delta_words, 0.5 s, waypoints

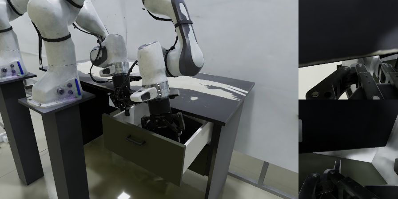R 69 413 594, 20 96 -21, 94 -25 -25, 86. L -94 396 784, 15 91 -40, 82 -34 -46, 20. Camera 665, 1 39 92, 100 -3 0

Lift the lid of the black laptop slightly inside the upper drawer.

R down 25 near 4 tipaway 0 open 1 L left 16 up 1 near 25 tipnear 1 tipleft 1 close 20
